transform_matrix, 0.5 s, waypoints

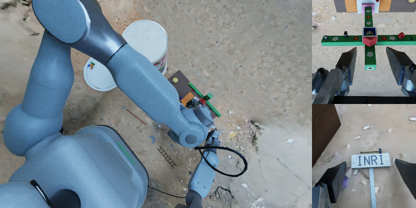R 584 -257 15, 64 30 -70, 44 -90 1, 68. L 475 -47 528, 47 1 -88, -2 100 0, 41. Camera 274 3 1205, 9 11 -99, 77 -64 0
right matrix: 0.630 0.436 0.643 0.584 0.314 -0.900 0.302 -0.257 0.710 0.012 -0.704 0.015; gripper: 0.068
left matrix: -0.881 -0.022 0.472 0.475 -0.018 1.000 0.013 -0.047 -0.472 0.003 -0.881 0.528; gripper: 0.041

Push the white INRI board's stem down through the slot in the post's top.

right matrix: 0.630 0.435 0.643 0.587 0.314 -0.901 0.301 -0.257 0.710 0.012 -0.704 0.009; gripper: 0.069
left matrix: -0.881 -0.023 0.472 0.475 -0.018 1.000 0.014 -0.047 -0.472 0.003 -0.881 0.528; gripper: 0.042
